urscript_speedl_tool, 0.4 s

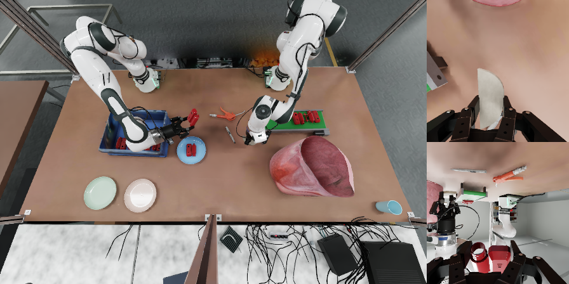R -148 824 423, 86 14 49, -50 4 87, 66. L 214 958 357, 1 100 -3, -49 -2 -87, 40. Camera 1056, -1 94 34, 100 2 0

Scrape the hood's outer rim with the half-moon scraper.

speedl(in_tool([0.000, 0.000, 0.000, 0.00, 0.00, 0.00]), a=5) # right
rq_move(181) # right
speedl(in_tool([0.065, 0.015, 0.111, 0.00, 0.00, -0.02]), a=5) # left
rq_move(255) # left
